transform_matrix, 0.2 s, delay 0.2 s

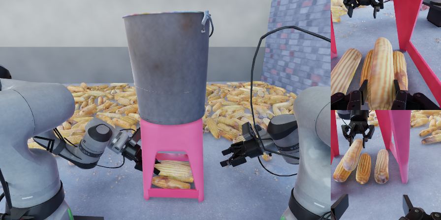R 422 -204 102, 21 82 -53, 97 -25 -1, 88. L 388 67 66, -16 -85 -50, -98 18 1, 46. Camera -415 4 617, 94 4 -33, 4 -100 0
right matrix: 0.139 0.967 0.213 0.422 0.510 -0.255 0.821 -0.204 0.849 -0.006 -0.529 0.102; gripper: 0.088
left matrix: -0.086 -0.983 -0.164 0.388 -0.497 0.185 -0.848 0.067 0.863 0.009 -0.504 0.066; gripper: 0.046

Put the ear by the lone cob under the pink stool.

right matrix: 0.140 0.967 0.213 0.422 0.510 -0.255 0.821 -0.204 0.849 -0.006 -0.529 0.102
left matrix: -0.095 -0.982 -0.162 0.390 -0.500 0.188 -0.846 0.064 0.861 0.000 -0.509 0.065; gripper: 0.059
